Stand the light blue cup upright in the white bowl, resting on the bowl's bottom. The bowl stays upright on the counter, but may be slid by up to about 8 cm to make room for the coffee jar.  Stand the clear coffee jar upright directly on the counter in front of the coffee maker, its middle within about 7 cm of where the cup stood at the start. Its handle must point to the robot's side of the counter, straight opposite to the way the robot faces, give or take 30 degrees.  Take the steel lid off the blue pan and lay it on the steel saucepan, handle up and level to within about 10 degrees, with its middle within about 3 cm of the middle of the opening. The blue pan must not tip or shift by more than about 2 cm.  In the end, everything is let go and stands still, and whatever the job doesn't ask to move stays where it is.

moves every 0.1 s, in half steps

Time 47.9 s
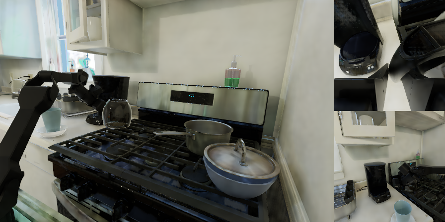C512 R411552479533568566578519441016

R500484500
R500484500
R502488501
R502490501
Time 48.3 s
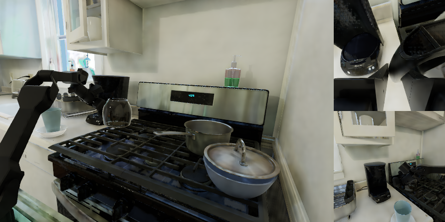C512 R411551479533567567579519441016

hold
hold
hold
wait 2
R487500495500492500490
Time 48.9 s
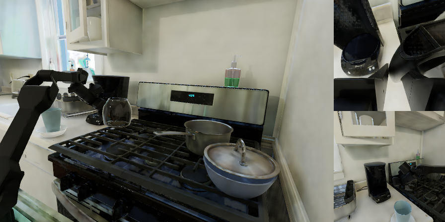C512 R411551479533566567579519442016

R477498491500484500490
R471498490500480500490
R470498487498480499490
R480500491498488499490
